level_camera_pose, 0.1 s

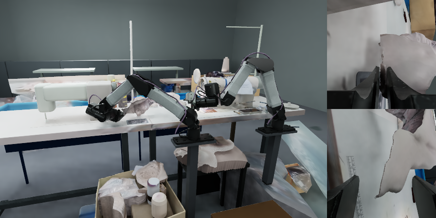R 129 320 1139, -90 19 40, 4 -87 50, 66. L -258 392 1194, 23 15 96, 32 -94 8, 9. Camera 438, 0 29 96, 100 0 0
R532580535410519540504413550066 L436598548523515596532406508009

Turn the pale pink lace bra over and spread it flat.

R530579537411519541504413549026 L435598548523515596532406508000
